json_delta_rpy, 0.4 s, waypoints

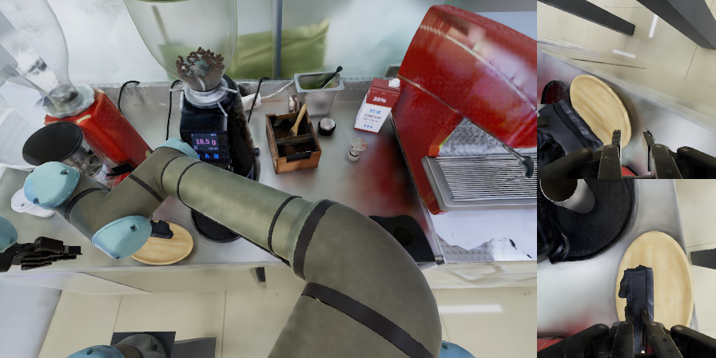R 336 333 132, 15 -3 -99, -97 18 -16, 9. L 262 515 119, 21 -61 -77, -25 72 -64, 24. Camera 85 -5 784, 51 0 -86, -1 -100 -1

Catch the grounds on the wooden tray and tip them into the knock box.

{"right": {"position": {"x": -16.4, "y": 2.9, "z": -45.2}, "rotation": {"roll": 0.7, "pitch": 4.0, "yaw": 0.7}, "grip": 0.00}, "left": {"position": {"x": 0.1, "y": 0.1, "z": 0.0}}}
